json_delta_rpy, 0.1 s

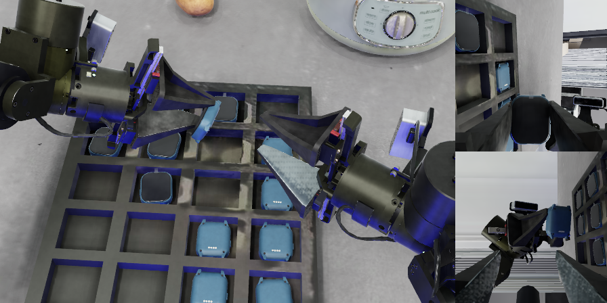R 330 -10 160, 42 91 0, 0 0 -100, 52. L 382 77 122, 30 -87 -39, 3 -40 92, 37. Camera -34 -38 625, 58 11 -80, 19 -98 0

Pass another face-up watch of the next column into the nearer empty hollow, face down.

{"right": {"position": {"x": -0.7, "y": 12.3, "z": -0.2}}, "left": {"position": {"x": -3.9, "y": 2.3, "z": 5.1}, "rotation": {"roll": -4.8, "pitch": 0.2, "yaw": -0.9}, "grip": 0.31}}
